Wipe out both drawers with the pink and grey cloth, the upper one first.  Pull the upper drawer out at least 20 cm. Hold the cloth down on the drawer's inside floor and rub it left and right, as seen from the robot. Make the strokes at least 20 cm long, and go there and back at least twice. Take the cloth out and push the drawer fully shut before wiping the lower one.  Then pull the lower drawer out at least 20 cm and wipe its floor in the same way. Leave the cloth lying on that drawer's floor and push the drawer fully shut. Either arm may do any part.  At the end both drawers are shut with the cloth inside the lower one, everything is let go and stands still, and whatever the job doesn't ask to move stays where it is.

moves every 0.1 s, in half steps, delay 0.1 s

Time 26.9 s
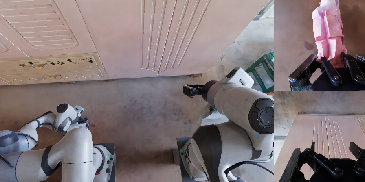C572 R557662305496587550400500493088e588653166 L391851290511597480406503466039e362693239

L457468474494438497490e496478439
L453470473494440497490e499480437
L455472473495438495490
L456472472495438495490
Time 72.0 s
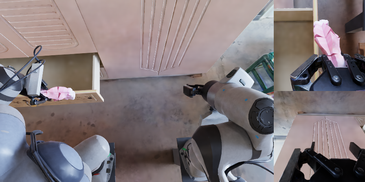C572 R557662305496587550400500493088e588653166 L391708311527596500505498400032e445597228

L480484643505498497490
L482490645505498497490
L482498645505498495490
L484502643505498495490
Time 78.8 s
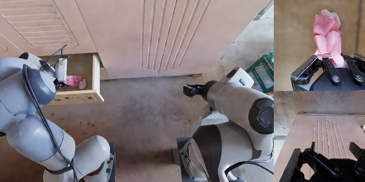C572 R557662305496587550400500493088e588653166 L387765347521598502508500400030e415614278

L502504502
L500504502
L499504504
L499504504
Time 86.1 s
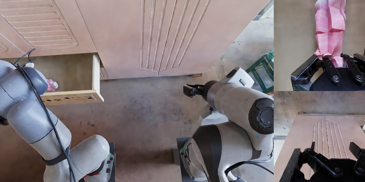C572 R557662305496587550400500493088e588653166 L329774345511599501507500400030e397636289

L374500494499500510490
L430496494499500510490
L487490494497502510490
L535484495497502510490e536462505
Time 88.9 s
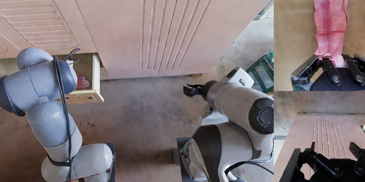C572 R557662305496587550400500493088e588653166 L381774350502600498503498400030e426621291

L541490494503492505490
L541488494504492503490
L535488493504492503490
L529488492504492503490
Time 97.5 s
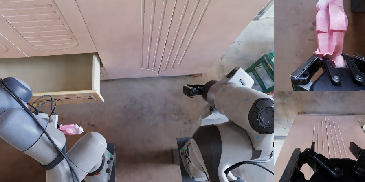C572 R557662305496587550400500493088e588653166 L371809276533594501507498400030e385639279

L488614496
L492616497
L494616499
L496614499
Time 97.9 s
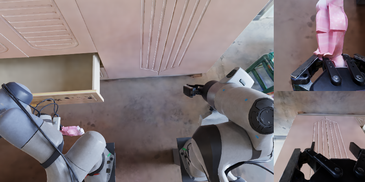C572 R557662305496587550400500493088e588653166 L369823275533594501507498400030e379653280

L498616500
L500616500
L502610500e491608509
L504586501e497586510
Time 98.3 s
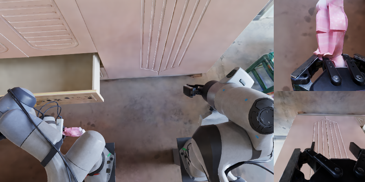C572 R557662305496587550400500493088e588653166 L368838275533594501507498400030e375667280

L504574501
L504562503
L504556503
L506550501
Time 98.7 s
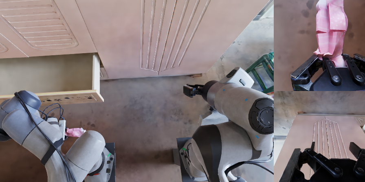C572 R557662305496587550400500493088e588653166 L367848274533594501507499400030e374677280

L508546501
L510540499
L510536499
L510534499
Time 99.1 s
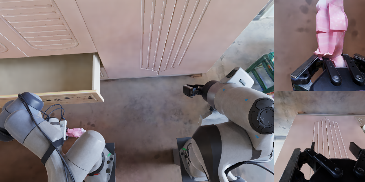C572 R557662305496587550400500493088e588653166 L367853275533594501507499400030e374682280

L510532499
L512530500
L512524500
L512520500
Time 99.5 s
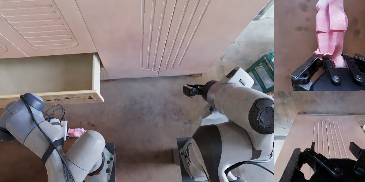C572 R557662305496587550400500493088e588653166 L367856275533594501506499400030e374685280

L512514500
L512512500
L512510500
L512510500
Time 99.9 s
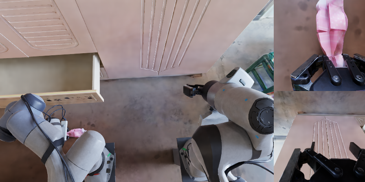C572 R557662305496587550400500493088e588653166 L367856275533595501507499400030e374686280

L512510498
L508508497
L504506499
hold
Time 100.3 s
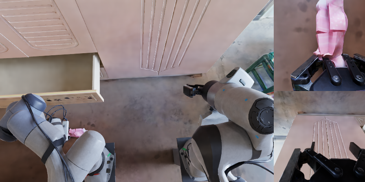C572 R557662305496587550400500493088e588653166 L369858274532595502508499400030e375687280

L496500501
L496498501
hold
hold
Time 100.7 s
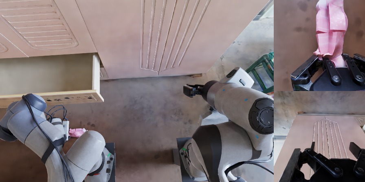C572 R557662305496587550400500493088e588653166 L368858275531595502508499400030e375687280

hold
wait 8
L502498500500500500540
L502498500500500500540
L502498500500500500540
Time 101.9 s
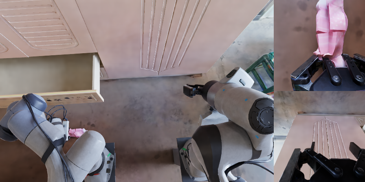C572 R557662305496587550400500493088e588653166 L368858275531595501507499400034e375687280

L502498500500500500540
L502498500500500500537
L502498500500500500524
L498476500500500500512
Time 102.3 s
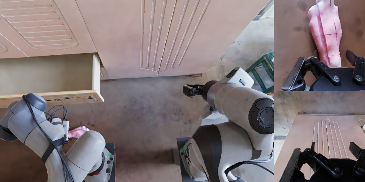C572 R557662305496587550400500493088e588653166 L368858275531595501507499400082e375687280

L496454499
L486414502503500496500
L475374503503500490500
L462350513507500477500
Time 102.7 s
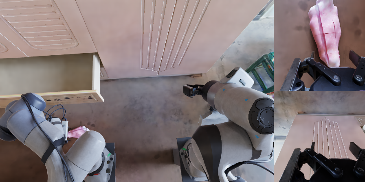C572 R557662305496587550400500493088e587653166 L366854275531595502507499400088e375683281

L455338520511500463500
L454336524518498458500
L457342520522494457500
L472356514531490464500
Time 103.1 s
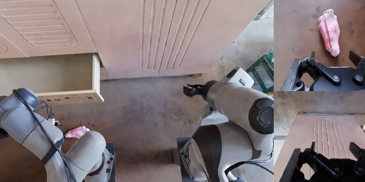C572 R557662305496587550400500493088e587653166 L358833280545589510507507401088e375668279

L479368509538488471500
L485378504545488478500
L494380503549490485500
L499380510551488493500
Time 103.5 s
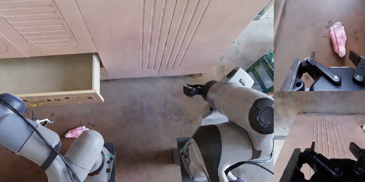C572 R557662305496587550400500493088e587653166 L353814283555578530516525405088e371657269

L500378516553484499500
L499380524551482507500
L498382526551480513500e517414424
L498386526546480519500
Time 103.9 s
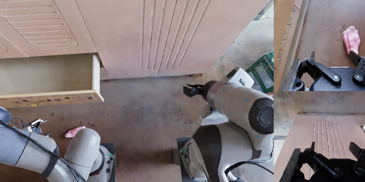C572 R557662305496587550400500493088e587653166 L351800286551567553522549416088e370647256

L498390526543480522500
L498396526541478526500
L496400526540478530500
L497402522538476532500
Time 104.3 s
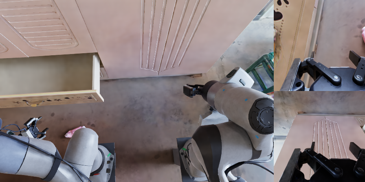C572 R557662305496587550400500493088e587653166 L349787291536559572523570432088e372638248

L495404522538476532500
L495404522538476532500
L493404521538478534500
L491406521538478534500
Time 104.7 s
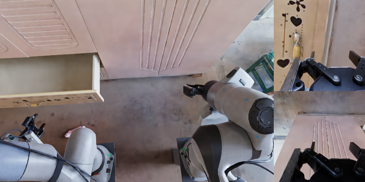C572 R557662305496587550400500493088e587653166 L347775296517548586517585450088e376631242

L489406523536476533500
L488418541532478529500
L489430561529482526500
L494446556520488519500
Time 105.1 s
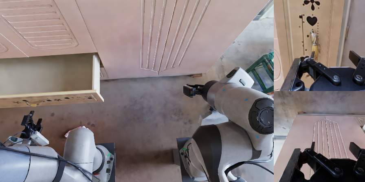C572 R557662305496587550400500493088e587653166 L345765301499533594507594467088e378628237

L496464560513494510500
L494476560507498505500
L492482553
L493488550
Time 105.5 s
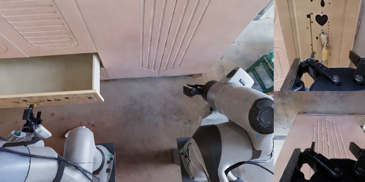C572 R557662305496587550400500493088e587653166 L345761311493527596503596473088e378628239

L492492545
L488496543
L483498560
L480498582
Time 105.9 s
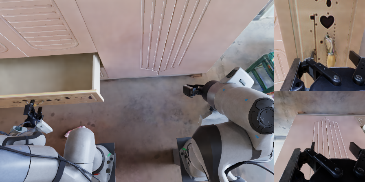C572 R557662305496587550400500493088e587653166 L346760317493526596503597474088e378628241

L481498592
L480498610
L479498620
L479498622
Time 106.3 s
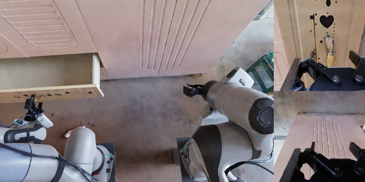C572 R557662305496587550400500493088e587653166 L345760326492528596502596472088e379628245

L478498624
L478498624
L477498620
L477498620
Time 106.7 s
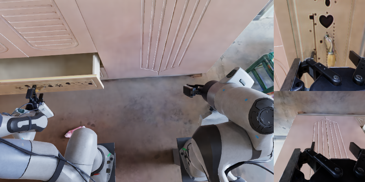C572 R557662305496587550400500493088e587653166 L344760341492528596501596472088e378630252

L477498622
L477498620505500495500
L477500622505500495500e483544538
L477500622505500495500
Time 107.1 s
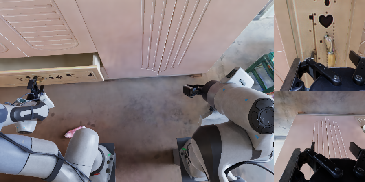C572 R557662305496587550400500493088e587653166 L343760355492528596500596472088e378633258

L476500614503500494500
L477500592503500494500
L477500580503500494500
L476500569503500494500
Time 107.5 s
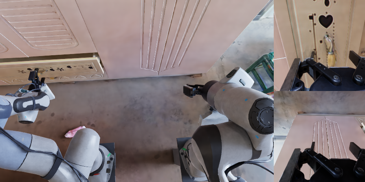C572 R557662305496587550400500493088e587653166 L343760368493527596500596472088e377637263

L475500561503498494500
L475500549503498494500
L475500545503498494500
L476500541503498494500
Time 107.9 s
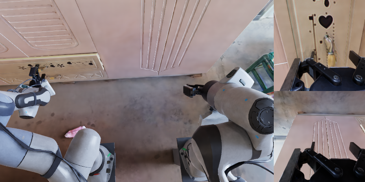C572 R557662305496587550400500493088e587653166 L342760374494527596499596473088e377639266

L476500541501498494500
L476500541501496494500
L476500543501496494500
L475498545503496494500
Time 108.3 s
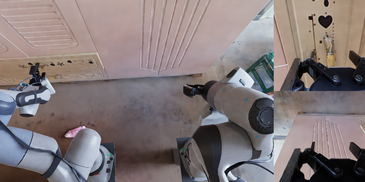C572 R557662305496587550400500493088e587653166 L342761376494527596499596473088e377640267

L476498541503498494500
L477498535503498494500
L500500500500500500500
L500500500
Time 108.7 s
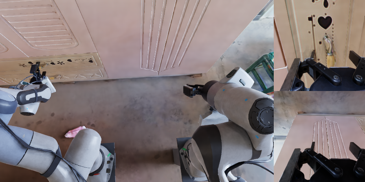C572 R557662305496587550400500493088e587653166 L343761378494527596500596472088e378640268

hold
L496498499
L490496501
L488494500
